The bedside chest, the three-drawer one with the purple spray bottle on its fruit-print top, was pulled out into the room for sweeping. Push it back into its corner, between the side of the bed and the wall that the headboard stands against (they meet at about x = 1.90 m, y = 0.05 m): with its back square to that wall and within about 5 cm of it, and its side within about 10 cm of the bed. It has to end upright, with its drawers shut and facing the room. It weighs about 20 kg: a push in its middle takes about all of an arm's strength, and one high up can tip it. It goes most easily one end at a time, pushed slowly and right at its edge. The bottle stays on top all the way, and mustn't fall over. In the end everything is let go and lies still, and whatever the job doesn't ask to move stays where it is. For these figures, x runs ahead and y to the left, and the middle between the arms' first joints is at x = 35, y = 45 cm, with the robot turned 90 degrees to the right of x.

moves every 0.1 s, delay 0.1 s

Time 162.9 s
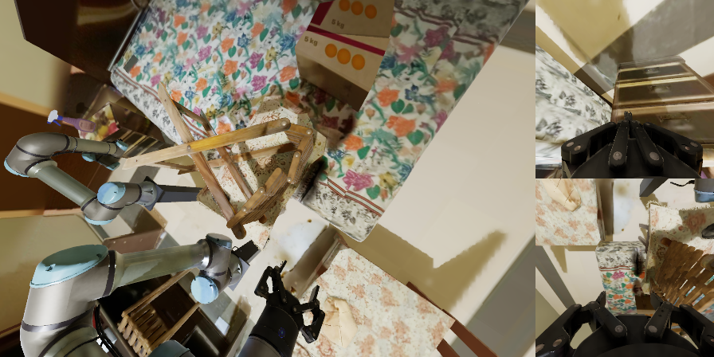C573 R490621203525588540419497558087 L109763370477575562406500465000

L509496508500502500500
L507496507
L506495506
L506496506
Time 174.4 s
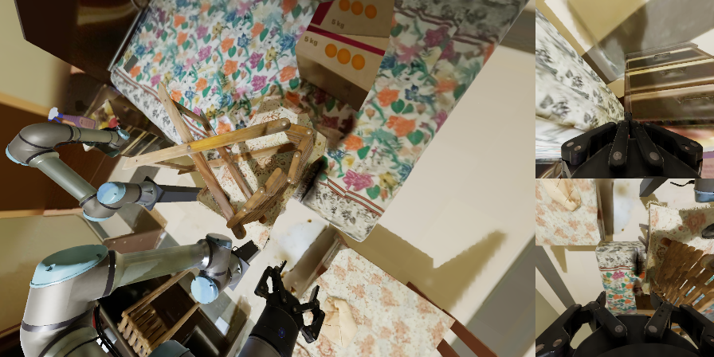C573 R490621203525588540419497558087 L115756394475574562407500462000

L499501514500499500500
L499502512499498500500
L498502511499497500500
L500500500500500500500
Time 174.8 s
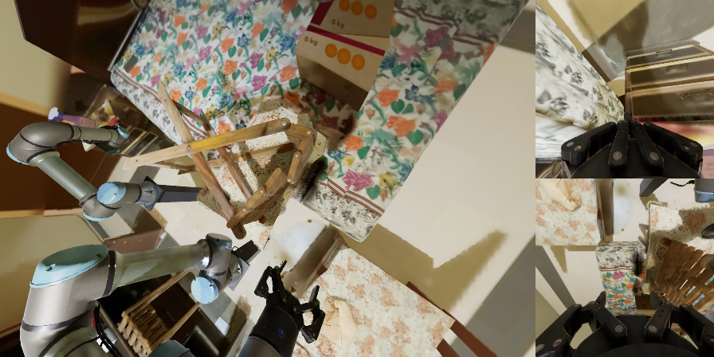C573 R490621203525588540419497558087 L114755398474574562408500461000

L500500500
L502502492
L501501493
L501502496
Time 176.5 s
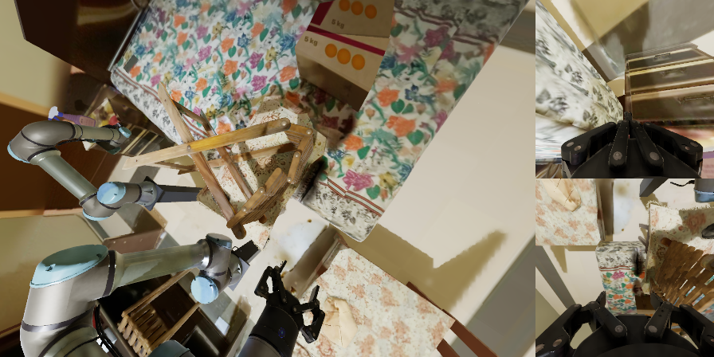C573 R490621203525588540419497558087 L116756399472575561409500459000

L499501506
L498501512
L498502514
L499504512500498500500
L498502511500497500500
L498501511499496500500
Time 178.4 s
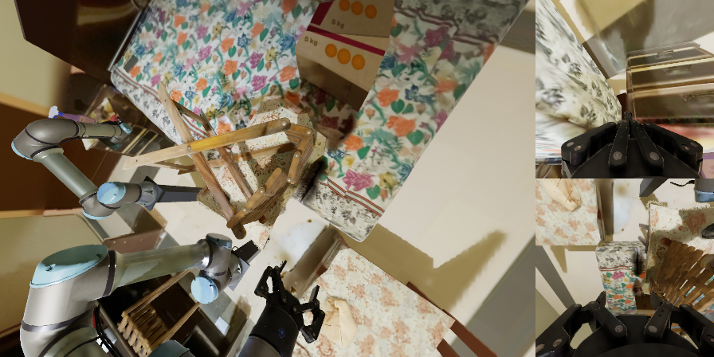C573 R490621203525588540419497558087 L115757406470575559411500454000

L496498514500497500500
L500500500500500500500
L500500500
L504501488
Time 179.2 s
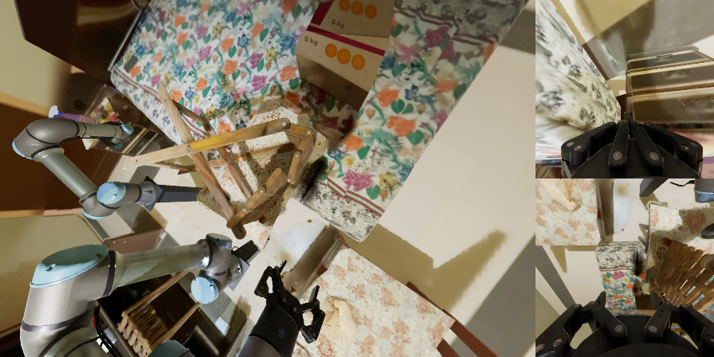C573 R490621203525588540419497558087 L116758405469575558412500453000

L499495512501500501500
L499492516
L500495511
L499497510501499500500
L496494513501498500500
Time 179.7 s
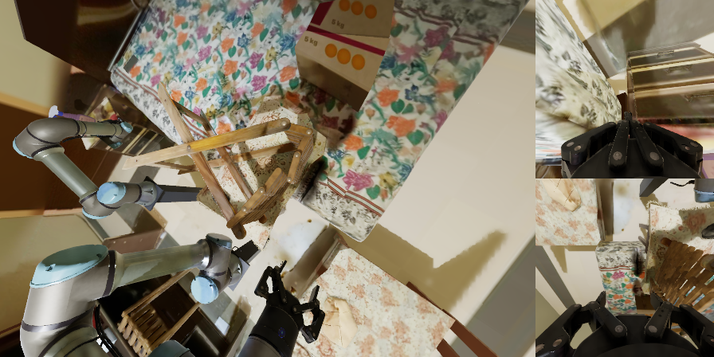C573 R490621203525588540419497558087 L115757409469575558412500453000

L495493516501497501500
L500500500500500500500
L500500500
L503501490
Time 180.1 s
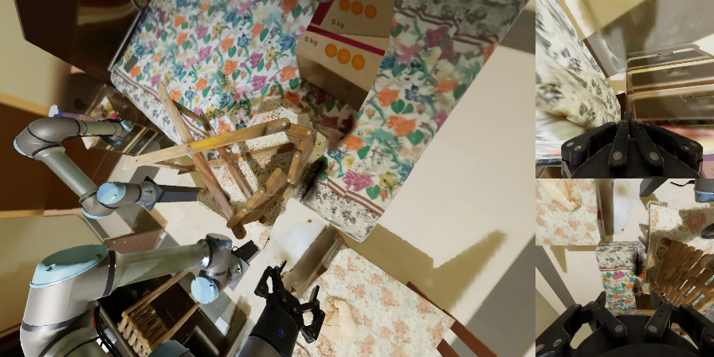C573 R490621203525588540419497558087 L115757409468576557413500451000

L501499495
L501500497
hold
hold
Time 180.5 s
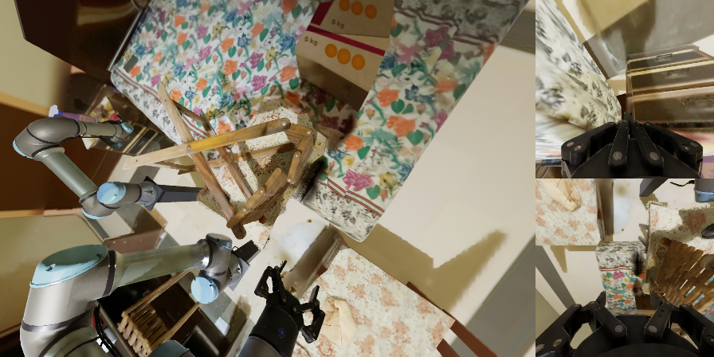C573 R490621203525588540419497558087 L116758407469575558412500452000

L496497505501499501500
L492495509
L491495509
L495499509500498500500
L500500500500500500500
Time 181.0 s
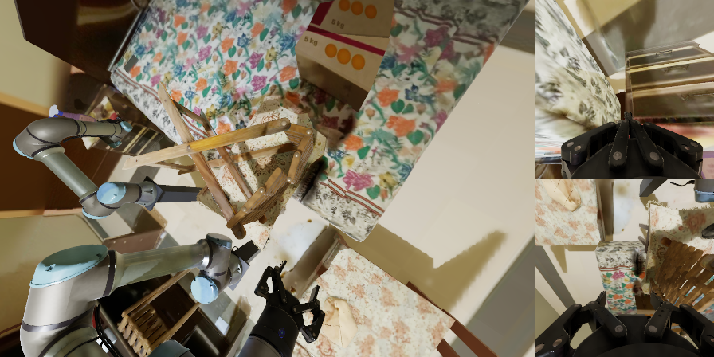C573 R490621203525588540419497558087 L114756409468574558413500452000

L500500500
L504503492
L501501495
L501501497
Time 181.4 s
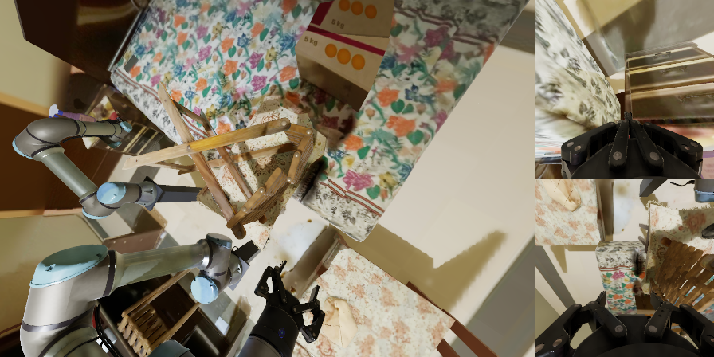C573 R490621203525588540419497558087 L115756409468575558412500452000

hold
hold
L499501505501499500500
L497501511501498500500
L497502512
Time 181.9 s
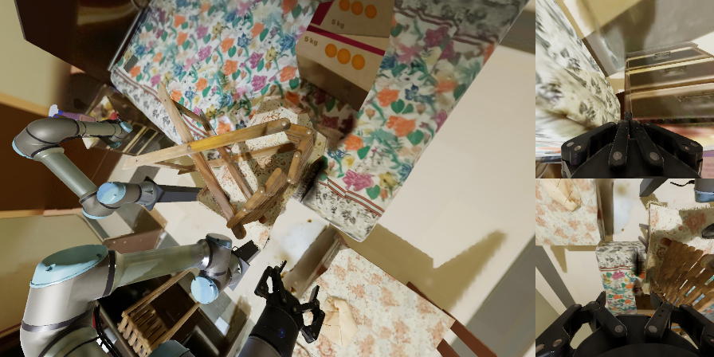C573 R490621203525588540419497558087 L114755409467574559413500451000

L498504511499498500500
L500500500500500500500
L500500500
L506503487
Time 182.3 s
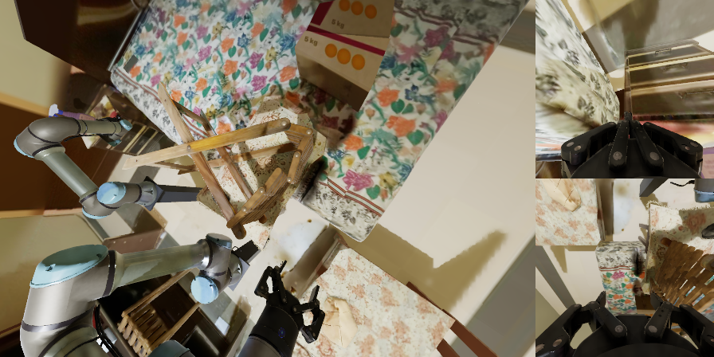C573 R490621203525588540419497558087 L113755412466574558414500450000

L502503494
L502504496
hold
hold
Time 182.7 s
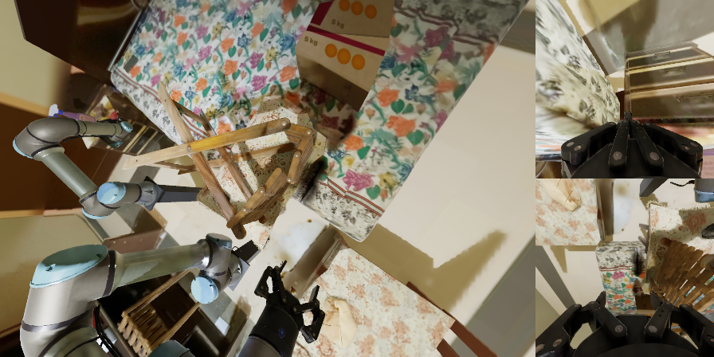C573 R490621203525588540419497558087 L114755409467574559413500450000

L500504505499499500500
L499506510498499499500
L499509513
L497506512499498500500
L497502512
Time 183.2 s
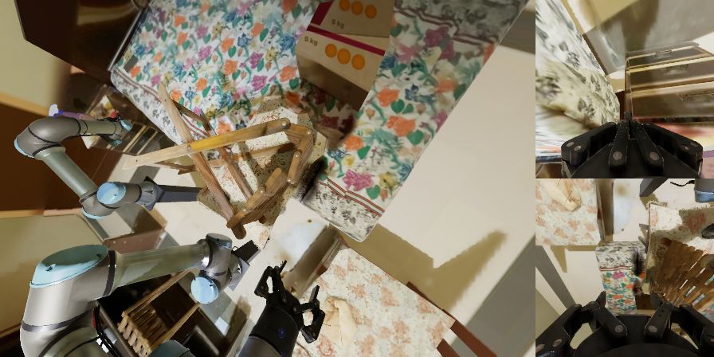C573 R490621203525588540419497558087 L113756413466575558414500449000

L496499511500498500500
L496497513502500501500
L500500500500500500500
L500500500
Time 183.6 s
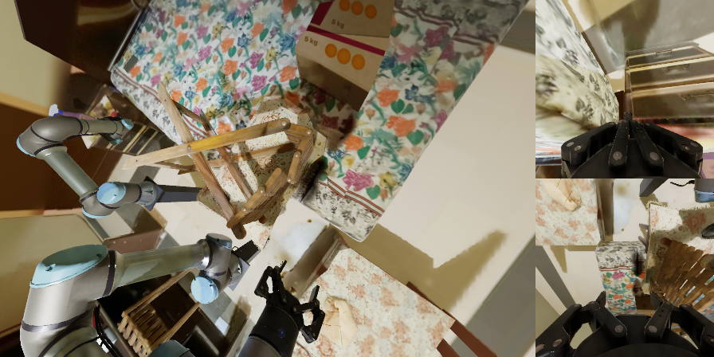C573 R490621203525588540419497558087 L113757414465575556414500448000

L499496497
L499496498
L500498497
L500498500
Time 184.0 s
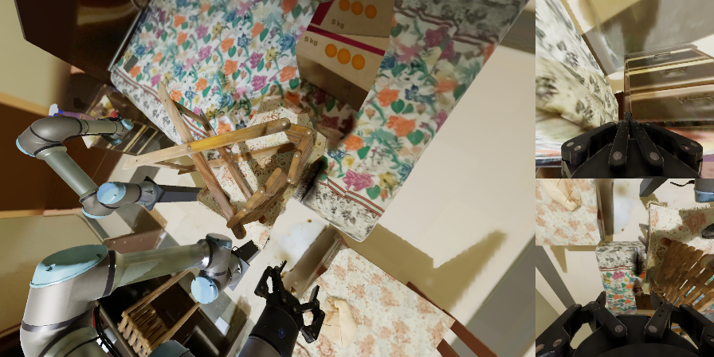C573 R490621203525588540419497558087 L113758413466575556415500448000

L500496506502500501500
L500495512503500501500
L500494517504500502500
L500500500500500500500
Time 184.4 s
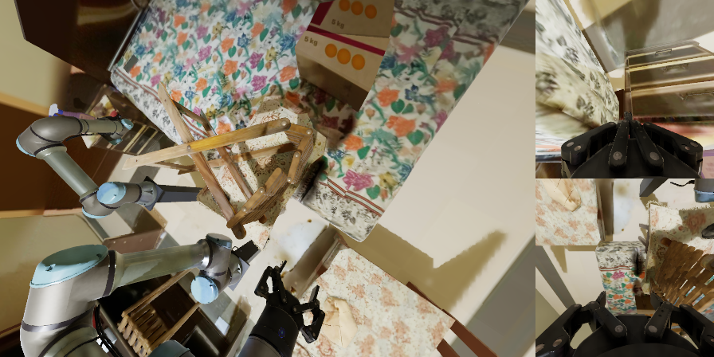C573 R490621203525588540419497558087 L113756414465574558415500448000

L500500500
L500502490
L500501492
L500500496
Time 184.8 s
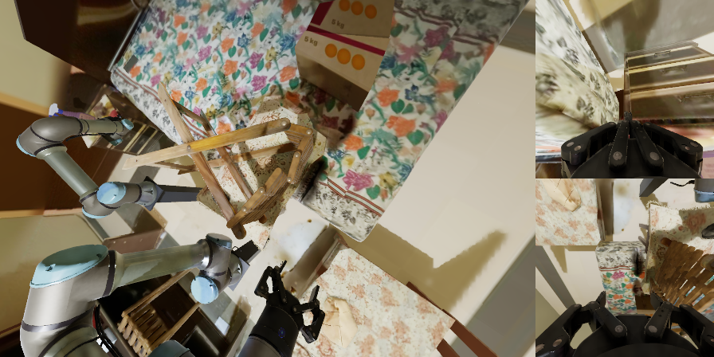C573 R490621203525588540419497558087 L113756414465574557415500448000

hold
L500499506
L500499512
L500499517501500500500
L499501515502501501500
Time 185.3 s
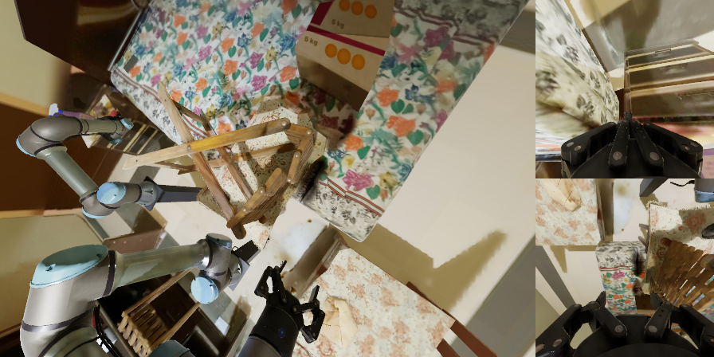C573 R490621203525588540419497558087 L113755416465573558415500448000

L500500500500500500500
L500500500
hold
L505506492
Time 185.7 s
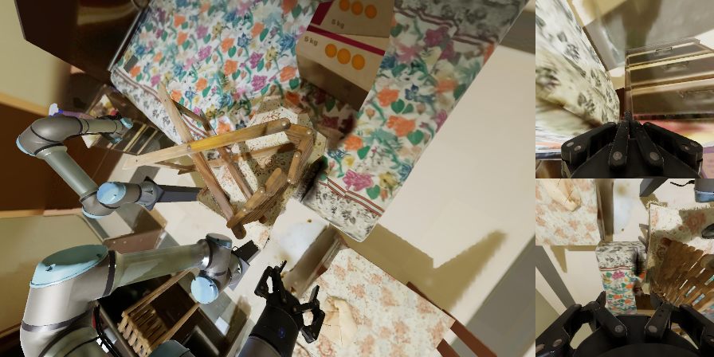C573 R490621203525588540419497558087 L113755416465573558415500448000

L503504495
L502504496
hold
L500503505
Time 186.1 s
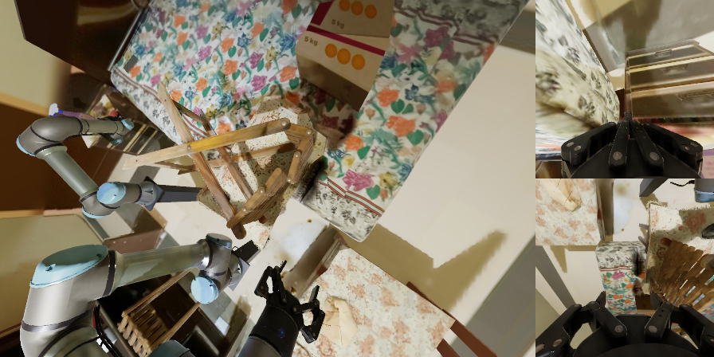C573 R490621203525588540419497558087 L114755415465573558415500448000

L500505510
L500507515501501500500
L502508510
L500500500500500500500
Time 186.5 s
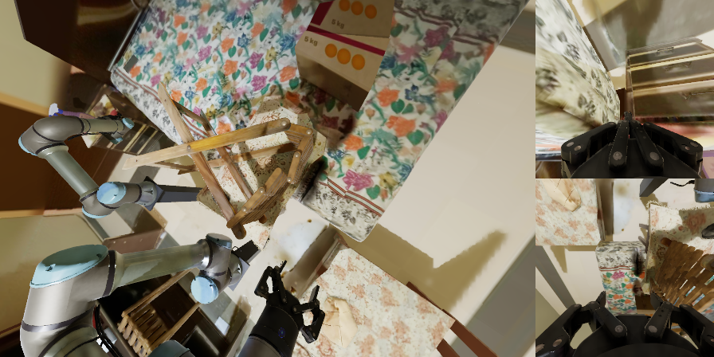C573 R490621203525588540419497558087 L114756417465573558415500448000

L500500500
L501502498
L502504496
L501503499
